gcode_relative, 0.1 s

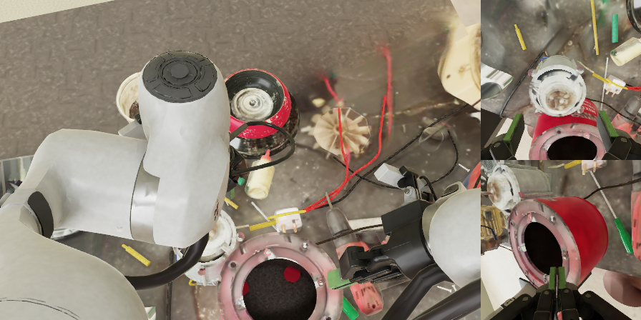R 322 -90 181, 11 63 -77, -13 -76 -64, 1. L 459 72 199, 1 0 -100, 44 -90 0, 86. Camera 136 103 973, 45 -12 -88, -26 -96 0

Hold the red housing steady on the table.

T1 G91 G1 X0.0 Y0.3 Z-2.2 A0.0 B0.0 C0.0 S0.4
T2 G91 G1 X-0.2 Y0.1 Z-9.1
